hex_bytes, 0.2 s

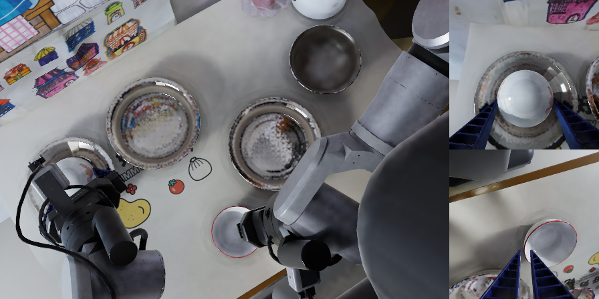R 59 975 32, -18 98 -6, -93 -19 -32, 16. L -251 986 91, -40 75 52, 79 0 61, 83. Camera 1016, 0 99 15, 100 0 0

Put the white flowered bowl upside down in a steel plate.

80D7F583A802801802D5E7D08038247FF7FD80A521
